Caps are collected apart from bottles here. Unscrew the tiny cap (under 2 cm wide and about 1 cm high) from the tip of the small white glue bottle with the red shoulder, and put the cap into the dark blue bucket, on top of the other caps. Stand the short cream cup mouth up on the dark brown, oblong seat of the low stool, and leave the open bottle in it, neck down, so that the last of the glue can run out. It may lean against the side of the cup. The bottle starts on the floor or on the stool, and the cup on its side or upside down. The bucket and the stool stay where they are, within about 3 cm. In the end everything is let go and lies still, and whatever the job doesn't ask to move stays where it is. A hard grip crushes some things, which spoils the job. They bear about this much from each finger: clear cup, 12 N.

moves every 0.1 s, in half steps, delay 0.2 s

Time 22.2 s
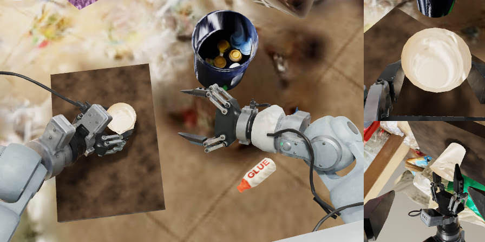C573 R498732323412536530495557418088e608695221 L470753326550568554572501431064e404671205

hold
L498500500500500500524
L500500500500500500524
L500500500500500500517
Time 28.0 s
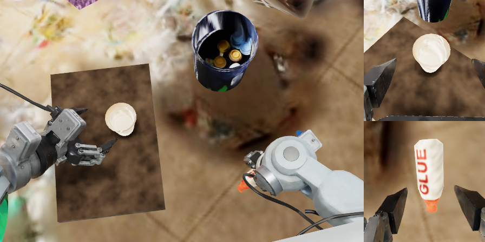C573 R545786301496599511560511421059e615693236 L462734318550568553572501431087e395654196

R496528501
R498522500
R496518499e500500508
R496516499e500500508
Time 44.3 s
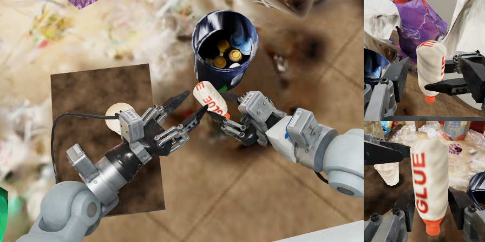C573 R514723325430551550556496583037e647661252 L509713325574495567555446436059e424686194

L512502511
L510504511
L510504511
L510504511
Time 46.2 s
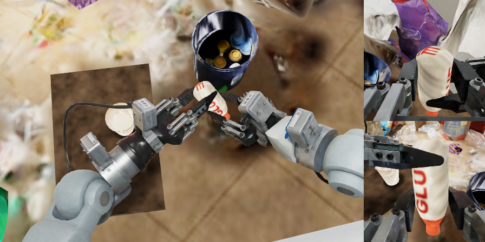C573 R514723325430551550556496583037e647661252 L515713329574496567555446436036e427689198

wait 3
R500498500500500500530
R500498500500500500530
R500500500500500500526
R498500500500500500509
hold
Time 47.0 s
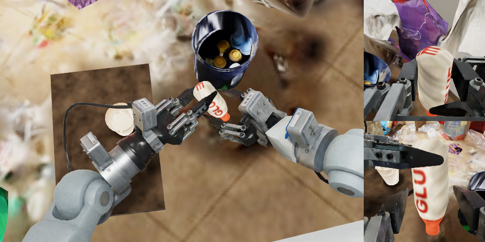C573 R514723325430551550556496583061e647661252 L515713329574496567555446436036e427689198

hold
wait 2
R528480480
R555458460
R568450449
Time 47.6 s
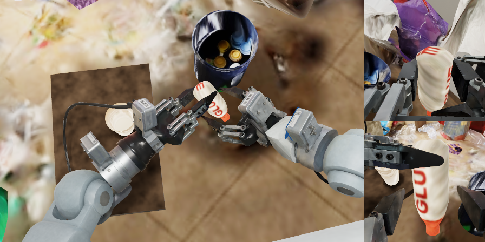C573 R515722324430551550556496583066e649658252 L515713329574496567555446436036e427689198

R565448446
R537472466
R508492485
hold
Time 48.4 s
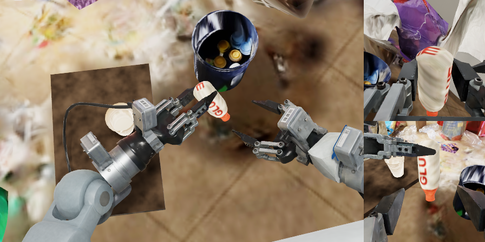C573 R528713315430551550556496583066e658634252 L515713329574496567555446436036e427689198

R514488485485508509476 L493516486476500471490
R513488483484508508493 L491518485474498471490
R512484484485508509500 L491516487475498469490
R513486483485508511500 L493514488477500469490
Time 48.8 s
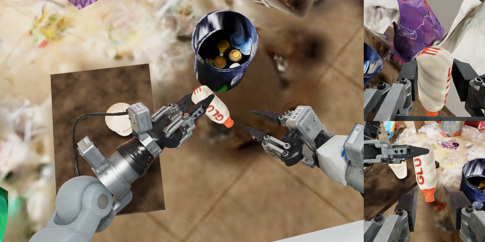C573 R530711313429551549560508579033e659628253 L513714327573493568544429445036e429690196

R515486481485506511500 L490516489476500471490
R515486479485506511500 L490514489474500471490
R518484476485506511500 L493514488474500471490
R517486471485504513500 L493514488476498471490
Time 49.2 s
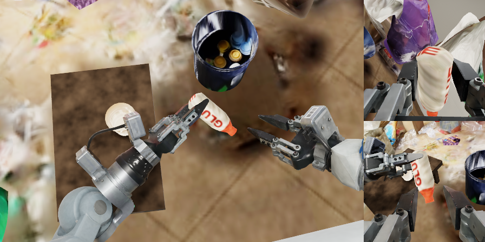C573 R533707310428551548564521574033e659618256 L512717325571489570526412460036e432691193

R512492468486504513500 L491514487476498471490e524506477
R509500463486506513500 L491514485475500469490
R493518469488506516500 L488514489475498469490
R478532480492506517500 L490518489476498471490
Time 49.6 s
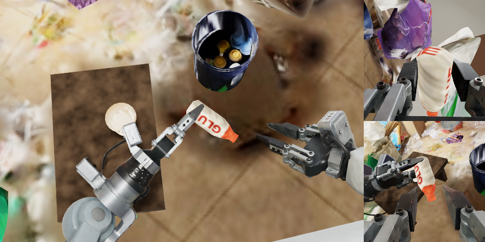C573 R536704305425548546564535568033e659609259 L510719322568487572505403478036e435691189

R477538494496506517500 L493516488478498474490
R480536497499504514500 L494514490481500479490
R485532501500504510500 L496510493485500484490
R492520500499502506500 L495506497492498492490e485494502
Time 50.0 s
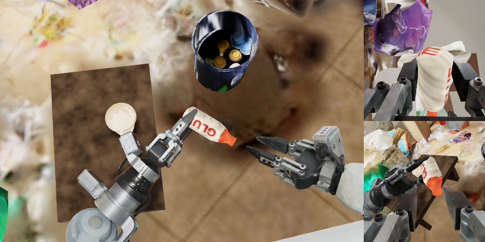C573 R531709301421540547561546564033e660621254 L509722320565486575485401494036e437691186

R494516500501502504500 L497506497492500492490e478492505
R492514500503502505500 L499504496492502490490
R492516498503502505500 L499502498492500490490
R494516499503502505500 L497508495492500492490
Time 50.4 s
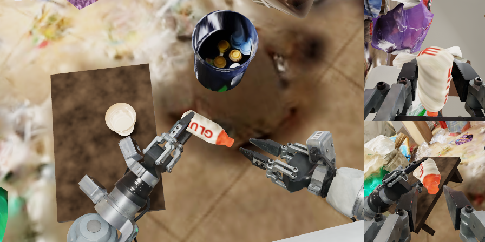C573 R529713301420536548560549563033e659631250 L508723319563486576477403502036e436691185

R492516498501502504500 L499506496494500492490e480492505
R492516498501502504500 L497504497494500492490e475492508
R494512499 L499506496495500495490
R500508500 L499504498
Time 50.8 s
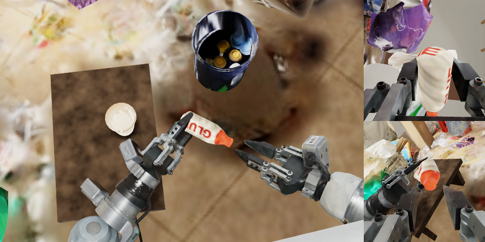C573 R527715301420532550559550563033e658637247 L507723319562486577470405507036e435690185

hold
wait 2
R491504504502500500500
R484506508
R484508508
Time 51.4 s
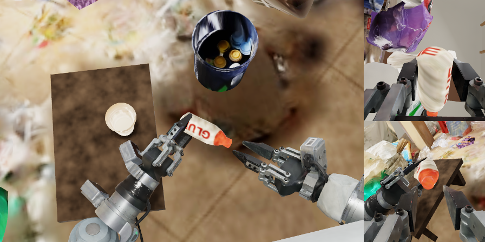C573 R526716301419531550559550564033e658640246 L507724318562486577469405508036e433689186

R487506509502502500500
R488506507
R488508505
R488506507
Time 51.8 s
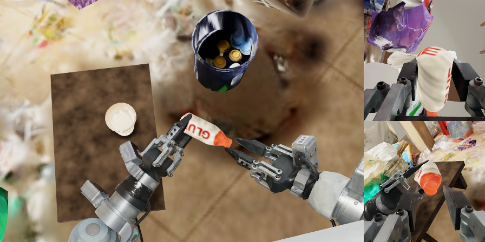C573 R523717303420530551559549564033e656645245 L507724318562486577469405508036e433689186

R490506506
R497504503
hold
hold
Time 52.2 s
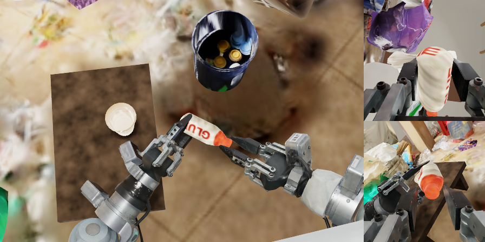C573 R520718304420530552559549564033e655648244 L507724318562486577469405508036e433689186

hold
R500502500500502498492
R500502500500502498492
R497498497500500500484
R499498498500500500484
R499498498500500500486
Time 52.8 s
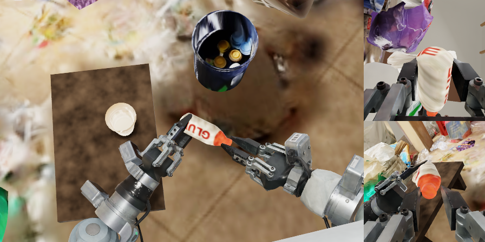C573 R521718304420530552560549563025e655648244 L507724318562486577469405508036e433689186

R500500500500500500489
R500500500500500500493
R500500500500500500493
R500500500500500500493
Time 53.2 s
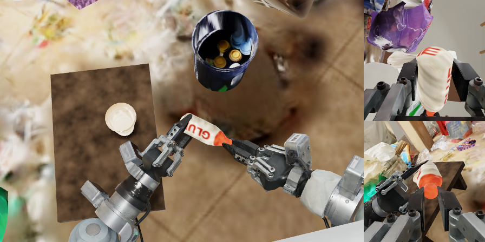C573 R521718304420530552560549563017e655648244 L507724318562486577469405508036e433689186

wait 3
R500500500537486476490
R502500499574472452490
R502500499581468446490
R502500499581470446490
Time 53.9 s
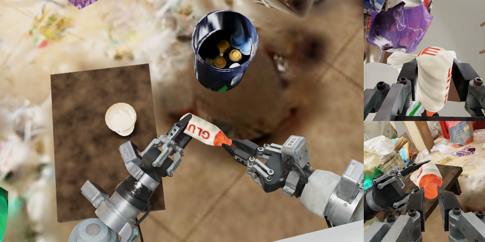C573 R520718304420530552560527576017e655648244 L507724318562486577468405508036e433689186

R502500500583470446490
R504500501581468446490
R504500501581468446490
R502498500583470446490
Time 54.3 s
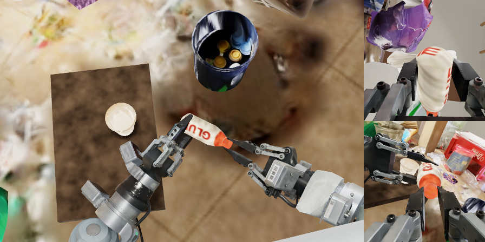C573 R521718304420530552535453581017e655647246 L507724318562486577469405508036e433689186

R502500500583470446490
R504500501581468446490
R501500502545482470490
R501500502510498494490
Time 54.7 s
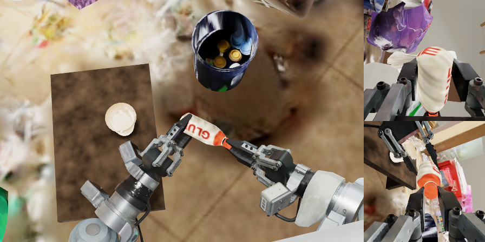C573 R521718303420530552489408537017e656646248 L507724318562486577469405508036e433689186

hold
hold
R504498499
R509496496
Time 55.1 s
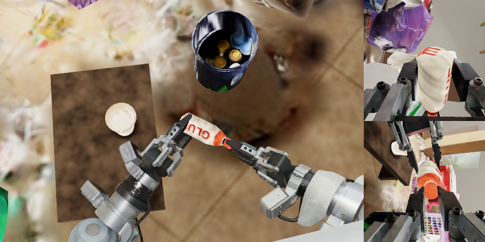C573 R521718303420530552480405525017e656645249 L507724318562486577469405508036e433689186

R514494493
R514494493
R507498496
hold
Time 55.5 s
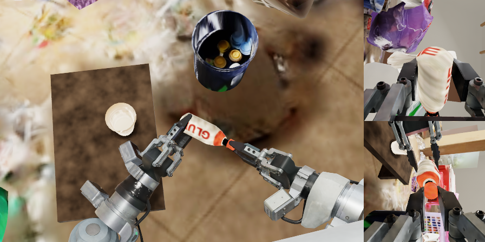C573 R523717302420530552481405525017e657642249 L507724318562486577469405508036e433689186

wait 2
R520492501489502495490
R538486503480502491490
R526480519474502487490
R508484533471504485490
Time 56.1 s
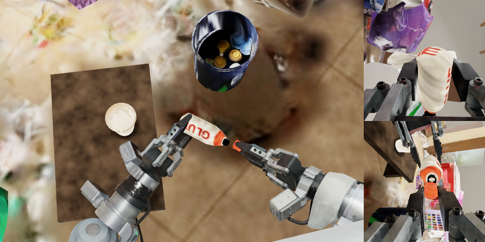C573 R527717302422535551479407531017e658637251 L507724318562486577469405508036e433689186

R499478545471504485490
R499480547471504485490
R500480551473504485490
R501480556473504483490
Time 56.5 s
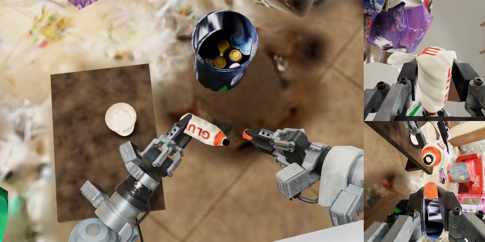C573 R531716308429557543469421554017e659628255 L507724318562486577469405508036e433689186

R499480562475506484490
R504482569476508482490
R505486573474506479490
R503484579476506480490
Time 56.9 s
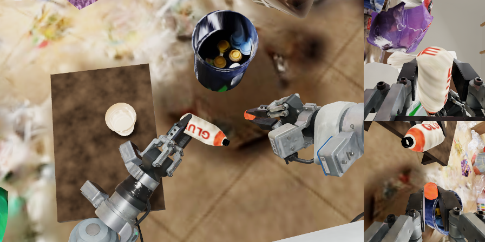C573 R531715317440574530462441571017e656636259 L507724318562486577469405508036e433689186

R502490585478506480490
R502500585477506478490
R501502562485506486490
R498508559489502487490
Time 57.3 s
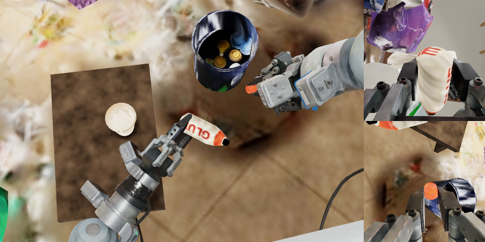C573 R532713330454588515456463582017e645651273 L507724318562486577469405508036e433689186

R500522560484500482490
R494520566485500484490
R496528565490498483490e445482573
R494538565490494483490e443472572
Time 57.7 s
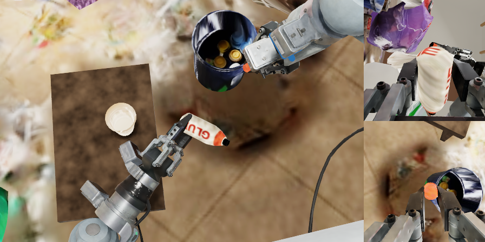C573 R531716341465593506453477585017e633656288 L507724318562486577469405508036e433689186

R494544565490492481490
R500528541495498488490
R497528538498494491490
R494540548496488491490e454468546
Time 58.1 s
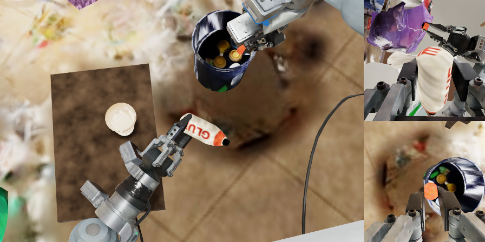C573 R530723353475597498447488584017e620653301 L507724318562486577469405508036e433689186

R487548554497486489490e439462555
R503530544500494490490
R499532537501490496490
R494546542501480496490
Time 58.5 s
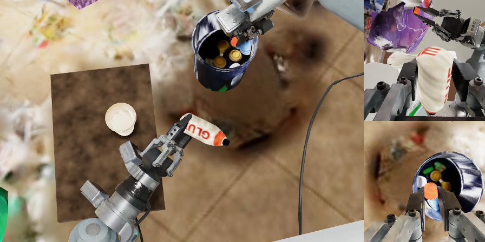C573 R527730361482598494440493580017e611650309 L507724318562486577469405508036e433689186

R491556545501478496490e443484531
R492560541504476501490e453484525
R503564540506472501490
R502552523502480500490
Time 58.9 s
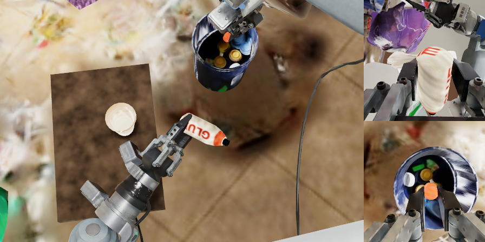C573 R524740368483598493428493570017e602649313 L507724318562486577469405508036e433689186

R499554512502486500490
R498562510503486503490
R500562502501488502490
R502550500
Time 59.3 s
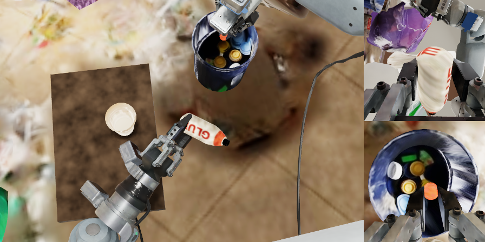C573 R523751373482598493419489557017e595650314 L507724318562486577469405508036e433689186

R500540500
R498536500
R500530500
R502522500
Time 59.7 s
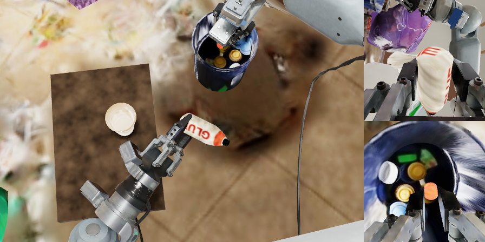C573 R523760373481598493417488554017e591654314 L507724318562486577469405508036e433689186

R502518500
R500518500
R498516500
R500516498
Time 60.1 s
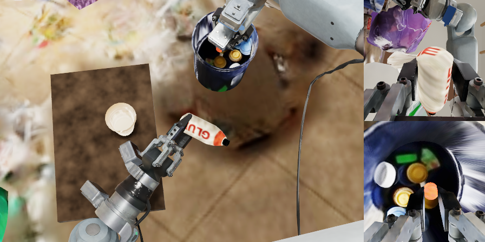C573 R522765373482598493417488554017e588656313 L507724318562486577469405508036e433689186

R500516500
R500510500
hold
hold
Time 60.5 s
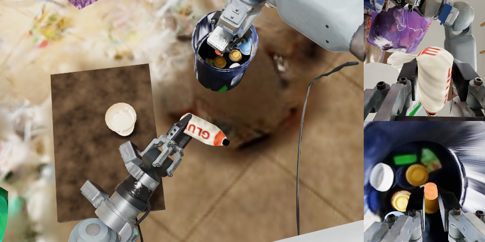C573 R522768373482598493417488554017e587657313 L507724318562486577469405508036e433689186

hold
R502500500500500500514
R500500500500500500512
R500500500500500500510
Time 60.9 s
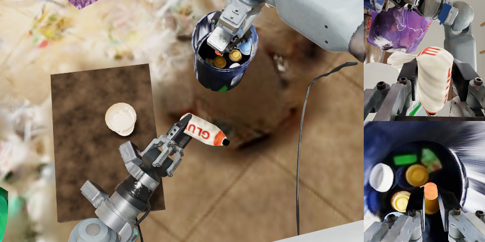C573 R522768373482598493417488554017e586657313 L507724318562486577469405508036e433689186

hold
hold
hold
hold
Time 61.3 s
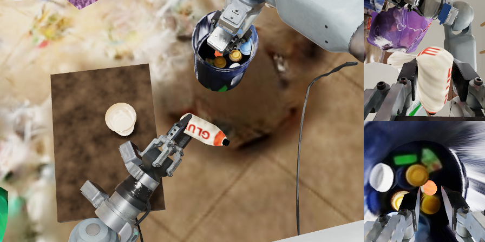C573 R522768373482598493417488554028e587657313 L507724318562486577469405508036e433689186

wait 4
R502492500 L491496504504498516490
R502484500 L480494505511496530490
R503478503 L471486507515496532490
R501474504 L473488508515496532490
R500476502 L474488506514496534490
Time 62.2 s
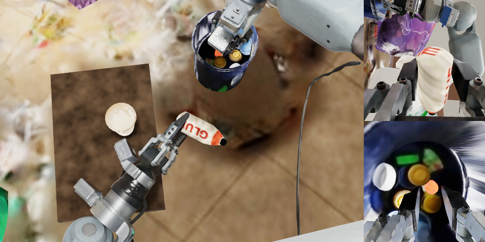C573 R523766372482598493417489554028e588656313 L504724319562491578482402503036e431688185

R500476502 L476488506514496534490
R500476502 L476486506515496532490
R501476502 L476486506515496532490
R501476502 L474488506514496534490
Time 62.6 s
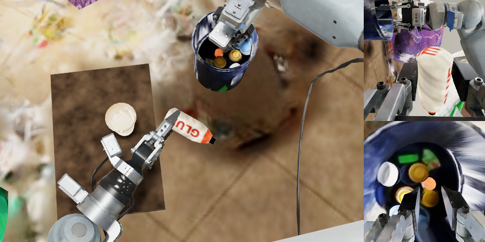C573 R523762373482598493417489554028e590655314 L499722320561499579507401493036e425684184

R501476502 L474486506516496535490
R501474502 L476486506517496533490
R501474502 L476488506515494532490
R501476502 L476488506515494532490
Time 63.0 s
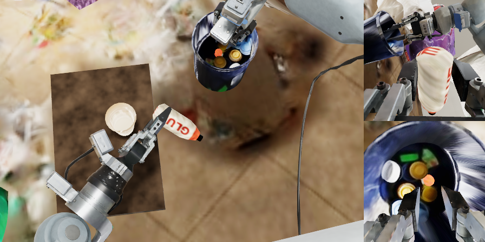C573 R524758373482598493417489554028e592653314 L494721322558505581533407482036e421680182

R500476502 L476486506515496532490
R501476502 L473488508514496534490
R501476502 L473488508514496534490
R501476502 L476488506515496532490e492488490
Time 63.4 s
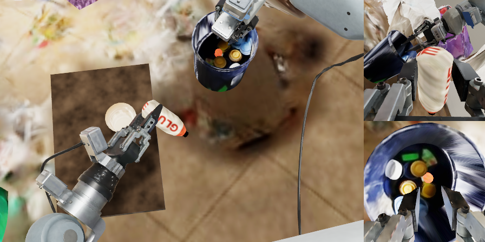C573 R524754373482598493417489554028e594651314 L488720323553510584555421475036e418677181

R501476502 L476488506515496532490e494490490
R500476502 L474488506515494532490
R501476502e509476506 L476486506515494532490
R501476502e508474508 L476488506513496532490
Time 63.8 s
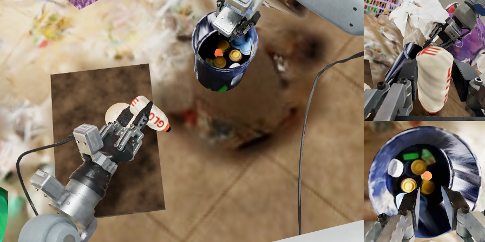C573 R524749373482598493417489554028e596649315 L483718325547514587574440470036e415674180

R505476503 L476486506515496532490
R504478501 L474488506514496534490
R502478500 L476490504515496532490
R502476500 L476490506515496532490
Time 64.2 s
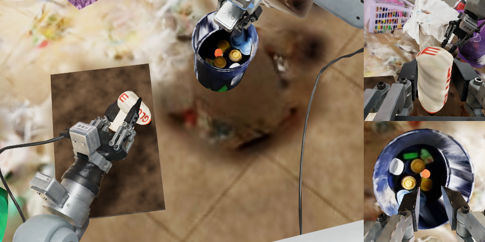C573 R525745373482598493417488554028e597646316 L477716326540516590588464468036e413671180

R501476502 L478494505511496530490
R501484502 L487494503508498518490
R502490500e502478507 L494502500506498510490
R502490500e502476507 L494510500504498509490
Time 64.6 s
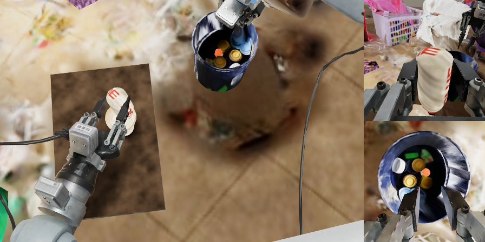C573 R525741374482598493417489554028e599644316 L472715328534516593594488468036e412670180

R505490503 L494518500502498509490
R502490500 L493516502504498509490
R502492500 L491514504504498509490
R502492500 L493510502502500507490
